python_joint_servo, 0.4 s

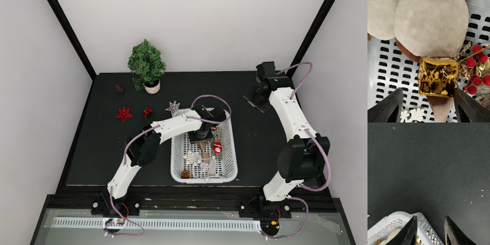R joints 5 94 89 -60 0 45, 390 -269 200, 43 4 -90, -57 -76 -31, 26. L joints -54 130 109 -67 -12 -66, 293 -38 51, 19 9 -98, 22 -97 -4, 49. Camera -182 -16 941, 54 4 -84, 2 -100 -4
right.servo_j([0.083, 1.644, 1.556, -1.043, -0.005, 0.784])
right.gripper.move(0.026)
left.servo_j([-0.946, 2.262, 1.902, -1.168, -0.216, -1.158])
left.gripper.move(0.049)

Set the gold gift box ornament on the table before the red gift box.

left.servo_j([-0.936, 2.275, 1.860, -1.087, -0.217, -1.154])
left.gripper.move(0.048)
